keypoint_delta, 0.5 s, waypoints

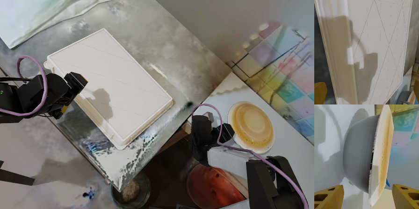R 477 703 236, 87 28 40, 24 -96 16, 54. L -99 645 305, 44 68 59, 49 -73 48, 94. Camera 774, 24 88 41, 96 -27 0

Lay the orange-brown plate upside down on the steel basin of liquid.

R469468481498509488507501486 L500500500500501500500501500
